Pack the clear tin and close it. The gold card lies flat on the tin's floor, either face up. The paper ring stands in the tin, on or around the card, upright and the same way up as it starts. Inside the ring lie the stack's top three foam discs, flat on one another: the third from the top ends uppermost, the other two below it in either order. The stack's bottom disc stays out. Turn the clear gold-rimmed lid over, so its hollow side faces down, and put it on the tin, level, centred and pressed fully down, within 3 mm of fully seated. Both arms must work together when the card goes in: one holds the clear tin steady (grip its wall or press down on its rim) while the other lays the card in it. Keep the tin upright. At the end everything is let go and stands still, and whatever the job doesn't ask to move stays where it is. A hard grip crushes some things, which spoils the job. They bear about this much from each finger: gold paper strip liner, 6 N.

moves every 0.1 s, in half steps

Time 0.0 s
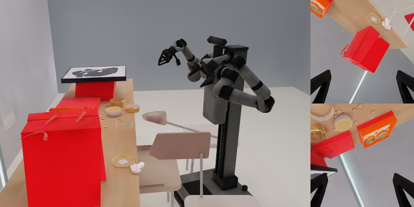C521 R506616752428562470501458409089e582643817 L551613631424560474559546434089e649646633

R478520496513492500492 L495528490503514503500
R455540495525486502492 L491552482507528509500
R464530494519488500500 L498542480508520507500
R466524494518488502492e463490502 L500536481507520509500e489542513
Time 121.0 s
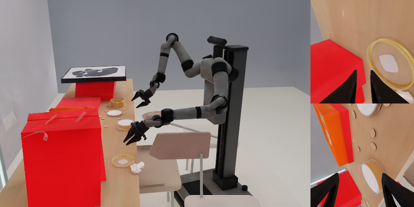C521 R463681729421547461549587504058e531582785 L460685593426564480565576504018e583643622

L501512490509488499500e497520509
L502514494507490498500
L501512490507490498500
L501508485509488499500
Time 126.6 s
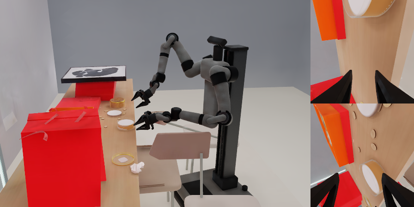C521 R463681729421547461549587504058e531581784 L470693660410543495543590503034e596668636

L538504484496498522506
L522502491497500514500e532514507
L518500496496500511500e527514507
L517496500497502514500
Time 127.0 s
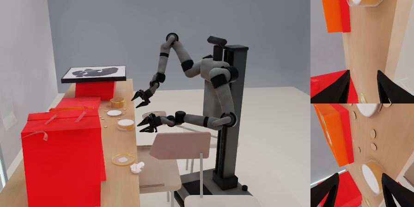C521 R463681729421547461549587504058e531581784 L474693658406533493533594503037e603670636

L519496500497502514500
L519500494496500511500
L518498498498500512500
L516498497498500512500
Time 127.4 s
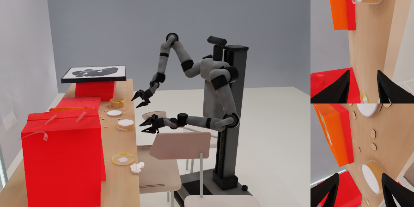C521 R463681729421547461549587504058e531581784 L477693656404526492526597503037e606672637

L515498499496502511500
L512498502497502508500
L506496502
L501494503
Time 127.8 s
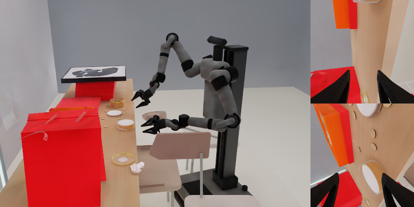C521 R463681729421547461549587504058e531581784 L479694656403523492523597503037e608672637

L502494501
L501494503
L501494503
hold
hold
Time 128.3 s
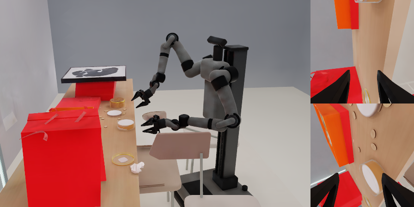C521 R463681729421547461549587504058e531581784 L479693656403522492522598502037e608672637

hold
hold
L483488488501498485495
L467474474502496469495
L456456463504494463495
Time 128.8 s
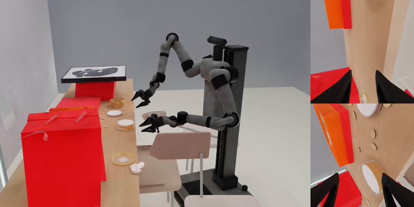C521 R463681729421547461549587504058e531581784 L476691654407536492536593503032e604669634

L454452463504494465495
L460464458504494463495
L462468453505494461495
L467476437504492476495
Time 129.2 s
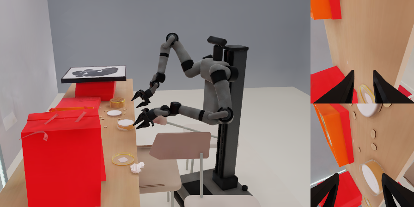C521 R463681729421547461549587504058e531581784 L468684644419558489558581507024e595661629

L474480434504492489495
L486498450503494491495
L490504450503494491495e489498500
L487498440503494492500e489498500
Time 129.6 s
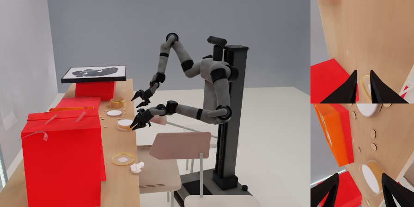C521 R463681729421547461549587504058e531581784 L465682631423561485561579510017e591658628

L490500433503492491500
L491510440506492489500
L487500434505492493500
L485500433505492493500
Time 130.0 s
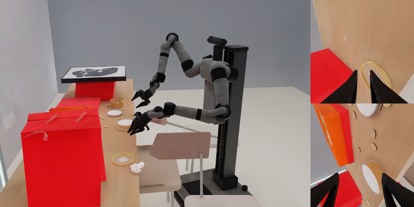C521 R463681729421547461549587504058e531581784 L463683616427566481564575515017e589656627

L486508436504492495500
L485512440503494497500
L486514444503494499500
L489504464
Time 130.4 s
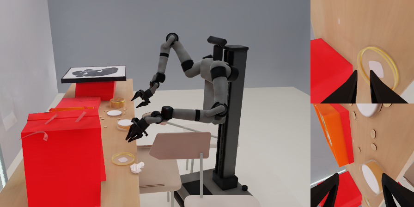C521 R463681729421547461549587504058e531581784 L462687603430568477566573518017e585654627

L488502473504496501500
L488504475e484502509
L491504471502496501500e484502509
L493506478
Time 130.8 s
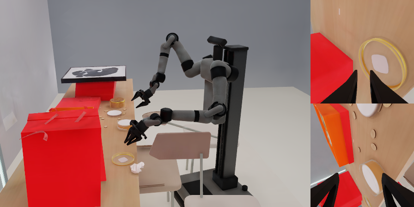C521 R463681729421547461549587504058e531581784 L460688597430568477565573520017e583654628

L493508485502498501500
L493498485
L492496487
L491498488
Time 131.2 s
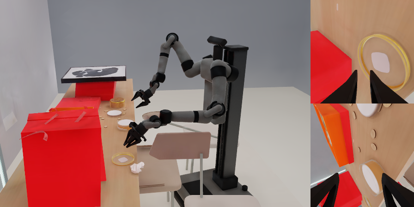C521 R463681729421547461549587504058e531581784 L460689593431568476565573521017e581653628

L494498487499498502500
L493498489
L494498494
L494496498
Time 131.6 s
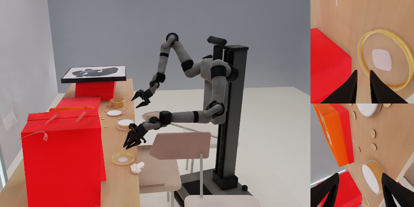C521 R463681729421547461549587504058e531581784 L460690591431568476564574522017e580653628

L494494500
L495494502
L496494501
L496496501
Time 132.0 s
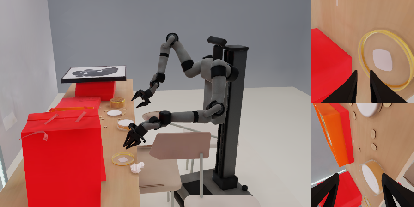C521 R463681729421547461549587504058e531581784 L459690591430568476564574521017e580652628

L496496501
hold
hold
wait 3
L489516500503498491500
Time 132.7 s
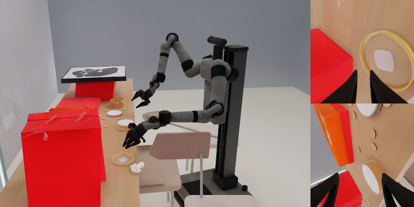C521 R463681729421547461549587504058e531581784 L459690591431568475564573522017e578651629

L480534502507498481500
L473538512511502476500
L468536518511504476500
L477530517505502487500
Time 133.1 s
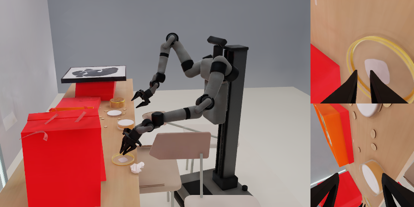C521 R463681729421547461549587504058e531581784 L455698590442579479574562526017e567645634

L487524519
L497524516
L506526508
L504516514
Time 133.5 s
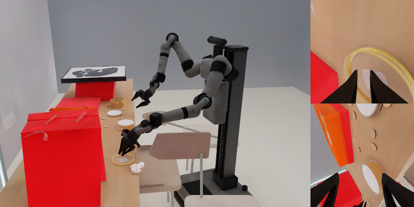C521 R463681729421547461549587504058e531581784 L453701593442579479574562526017e564644636

L503512520
L505510527
L510512527
L515516524
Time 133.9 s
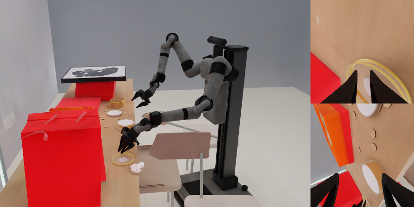C521 R463681729421547461549587504058e531581784 L452700598440577479573563525017e566648636

L513518530504500495500
L509516539504504495500
L511516542503504497500
L512518525e516522502
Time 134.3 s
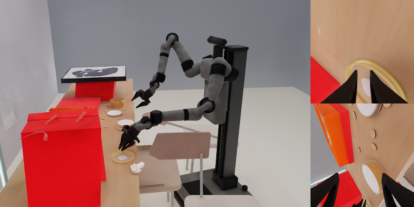C521 R463681729421547461549587504058e531581784 L452700605439577481574564523017e569651636

L513520524502500494500
L512518525502502494500
L513520528502502494500
L512518519
